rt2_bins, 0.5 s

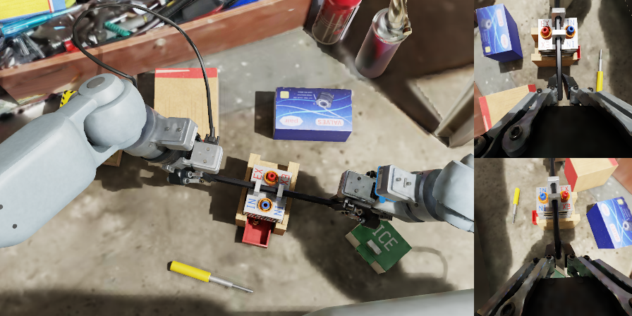R 280 -126 142, 18 47 -87, 94 -35 0, 12. L 354 78 144, -16 -43 -89, -94 34 0, 12. Camera 110 67 1177, 26 -3 -97, -13 -99 0

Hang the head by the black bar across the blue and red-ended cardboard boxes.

0 128 128 135 128 128 128 255 128 128 136 128 128 128 255
